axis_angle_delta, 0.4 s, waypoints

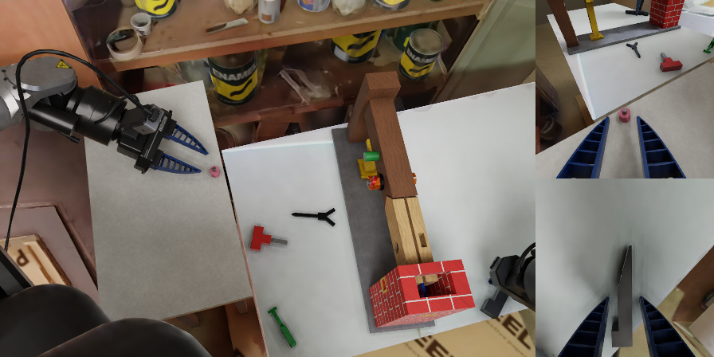R 526 -228 10, 17 3 -98, 13 -99 -1, 37. L 324 328 35, 41 -81 -42, -89 -45 -1, 35. Camera 152 -21 775, 29 28 -91, 69 -72 0

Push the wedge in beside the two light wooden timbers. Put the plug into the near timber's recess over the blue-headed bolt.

right position: 0.0 0.0 0.0; rotation: -0.49 -0.31 0.82 0.1; gripper: 3.6
left position: 1.1 -2.5 -2.1; rotation: -0.24 0.10 0.97 0.6; gripper: 3.4
